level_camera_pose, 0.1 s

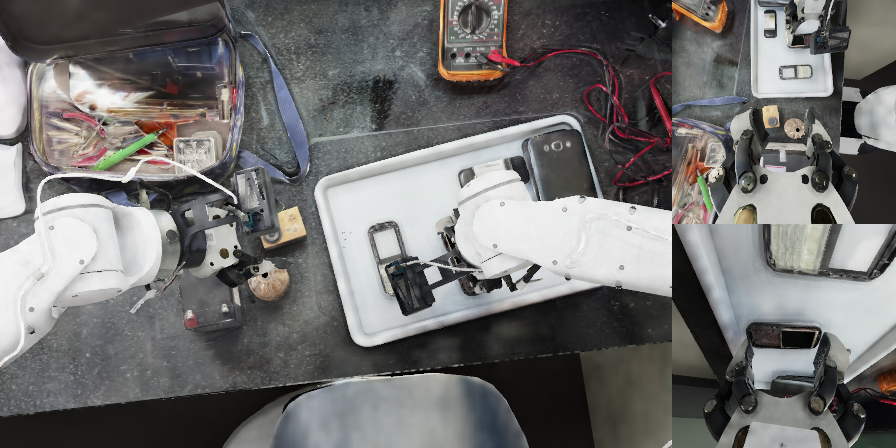R 178 1125 163, -1 100 -1, -37 0 93, 89. L -74 986 165, 75 65 16, 23 -2 -97, 52. Camera 1148, 0 98 18, 100 0 0
R544781291499600499463500593089 L482746291575565516523498403052

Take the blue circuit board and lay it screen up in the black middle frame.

R544781291499600499463500593101 L482747291575565516523498403051
